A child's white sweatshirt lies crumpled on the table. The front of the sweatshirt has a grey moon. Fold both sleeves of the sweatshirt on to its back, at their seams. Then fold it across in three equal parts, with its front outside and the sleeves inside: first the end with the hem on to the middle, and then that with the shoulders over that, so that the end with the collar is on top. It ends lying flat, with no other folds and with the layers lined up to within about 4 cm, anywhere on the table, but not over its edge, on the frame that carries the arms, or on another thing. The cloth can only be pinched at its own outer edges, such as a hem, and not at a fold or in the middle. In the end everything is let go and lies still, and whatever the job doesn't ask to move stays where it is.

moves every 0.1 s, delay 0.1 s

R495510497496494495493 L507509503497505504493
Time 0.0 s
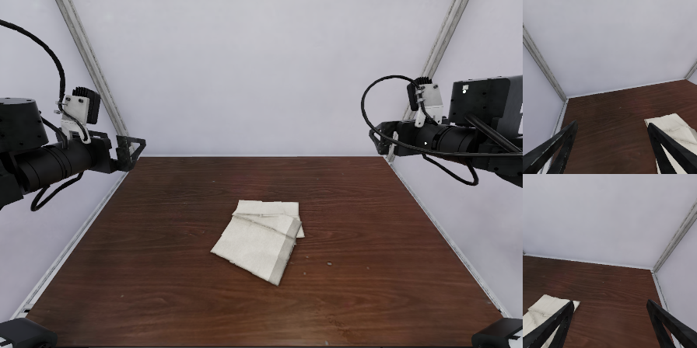C539 R576561370486535593599498516093 L426561358522526594597502477093

R490520495492488491493 L513519505493510509493
R485530493488482487488 L519529508490515513487
R482537492486477485492 L523531508489519514491
R482541491485474484486 L524529508490521514487
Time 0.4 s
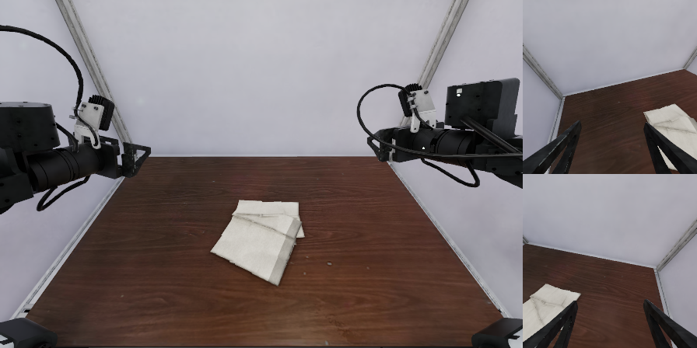C539 R573566368480543588596493525082 L430568360527535590595506469081

R482540489486472485491 L524525508491523513492
R481540488487470487486 L524520507493524511486
R480540488488468489491 L524521508493525510490
R480541488488466492484 L523526508493527508485
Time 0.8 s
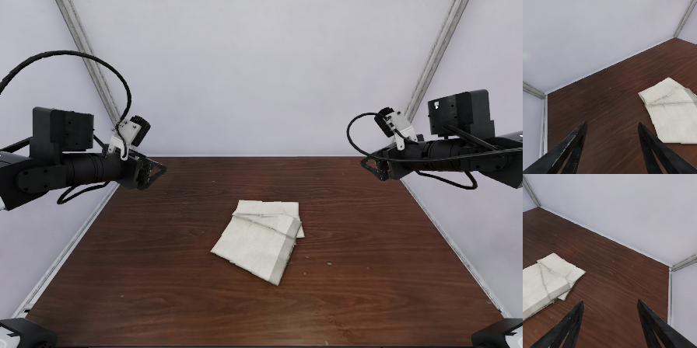C539 R569579366468559574586485549066 L436582363538553576586511450065

R479544488488465495490 L523530507492528507490
R479544487489465498484 L522531506492528504485
R479543487491465501490 L523530506493528502490
R480540487493466504485 L521528505494528499486
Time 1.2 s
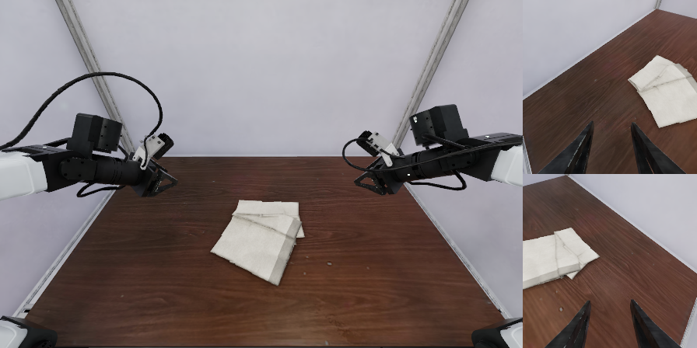C539 R565594364454570554567488573048 L442596365549566558571509430047

R482540486494468507491 L519527504495527497491
R484535487495471509489 L516522504496524496489
R485531487496474510494 L515519503497522495494
R488516490499481509500 L511506502499516495500
